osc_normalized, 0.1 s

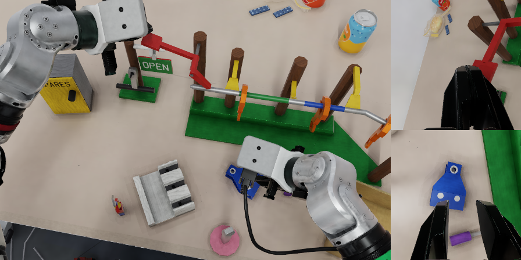R 312 -125 87, 28 43 -86, 96 -14 24, 27. L 431 100 266, 67 -52 -53, -73 -33 -60, 0. Camera 75 -59 662, 45 10 -89, 22 -97 0

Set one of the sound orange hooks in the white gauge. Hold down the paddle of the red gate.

[0.012, 0.012, 0.016, -0.077, -0.054, 0.054, 0.38, 0.000, 0.000, 0.000, 0.000, 0.000, 0.000, 1.00]
